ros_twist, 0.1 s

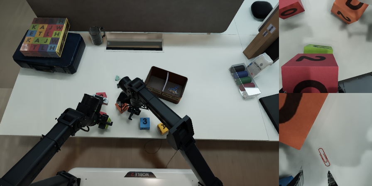R 363 20 36, -2 -2 -100, 93 -37 -1, 27. L 285 196 118, 31 -10 -94, -29 -96 0, 44. Camera 55 -1 895, 42 2 -91, 3 -100 0

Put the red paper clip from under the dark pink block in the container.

right_twist: {linear: {x: 0.020, y: -0.001, z: -0.033}, angular: {x: 0.02, y: 0.00, z: 0.68}}
right_gripper: {position: 0.028}
left_twist: {linear: {x: 0.000, y: 0.000, z: 0.000}, angular: {x: 0.00, y: 0.00, z: 0.00}}
left_gripper: {position: 0.039}
